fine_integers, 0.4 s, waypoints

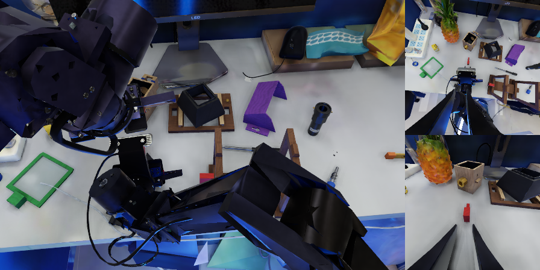R 470 25 22, 91 -9 -40, -10 -100 1, 27. L 385 36 263, 57 -2 -82, -3 -100 1, 21. Camera 71 -12 607, 59 -15 -80, -25 -97 0
46962,2461,2244,25765,-1136,16816,2666,38491,3585,26342,29806,-365,9400,2087

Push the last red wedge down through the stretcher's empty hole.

47122,2386,2698,25604,-1284,17046,2674,38486,3565,26349,29822,-360,9395,2083
